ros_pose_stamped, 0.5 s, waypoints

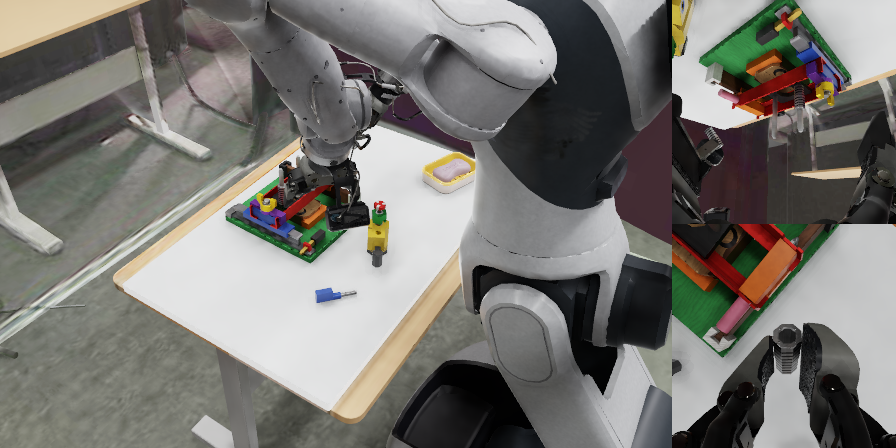R 428 -159 148, 45 40 -80, 65 -76 -2, 18. L 308 124 202, 28 -23 -93, 63 78 -1, 108. Camera -219 846 883, 43 -64 -64, -83 -56 0
right_pose: {position: {x: 0.4284, y: -0.1591, z: 0.1481}, orientation: {x: -0.892, y: -0.323, z: -0.292, w: 0.118}}
right_gripper: {position: 0.0177}
left_pose: {position: {x: 0.3076, y: 0.1236, z: 0.2025}, orientation: {x: 0.328, y: 0.926, z: -0.065, w: 0.173}}
left_gripper: {position: 0.1082}

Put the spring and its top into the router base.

right_pose: {position: {x: 0.4590, y: -0.0447, z: 0.2052}, orientation: {x: -0.760, y: -0.300, z: -0.535, w: 0.217}}
right_gripper: {position: 0.0000}
left_gripper: {position: 0.1094}
